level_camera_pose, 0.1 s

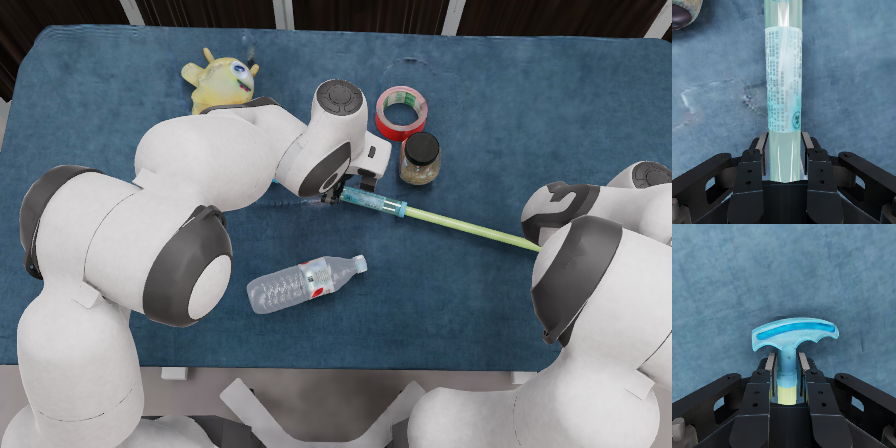R 447 1127 350, 1 100 -1, -29 -1 -96, 17. L 3 1128 483, -1 100 -2, -29 -2 -96, 27. Camera 1173, 0 94 34, 100 0 0
R612782338501600499471499404017 L501782371499600498471498404027

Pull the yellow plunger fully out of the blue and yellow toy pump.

R614785339500600500471500404000 L502786373500600500472500404000
